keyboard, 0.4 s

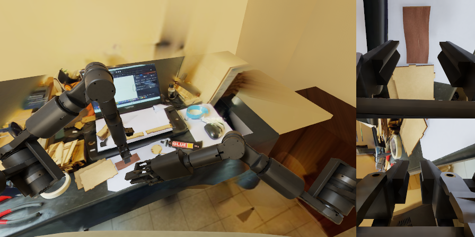R -146 518 293, -87 49 2, 49 87 -1, 13. L -203 539 402, 0 100 1, 53 1 -85, 49. Base. Camera 598, 1 66 75, 100 -1 0

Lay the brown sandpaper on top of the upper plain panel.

R> d5 r3 s6 L> f11 w2
